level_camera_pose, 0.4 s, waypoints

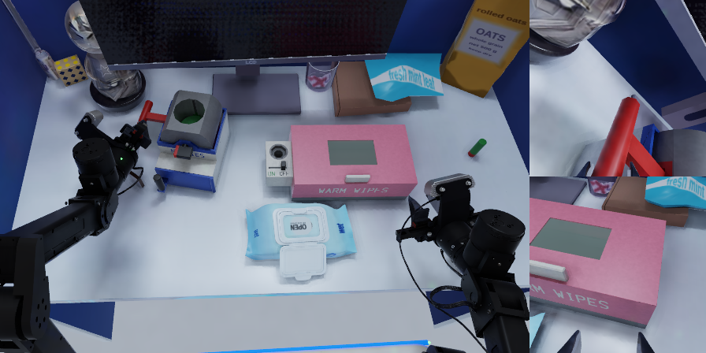R 312 694 319, -20 47 86, 97 1 23, 35. L -251 733 500, 16 30 94, 62 -78 14, 23. Camera 851, 2 89 46, 100 -2 0
R578674330480547586597501523035 L437683375516530594562422514023

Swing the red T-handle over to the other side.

R578673330 L436681367516530594561422514054
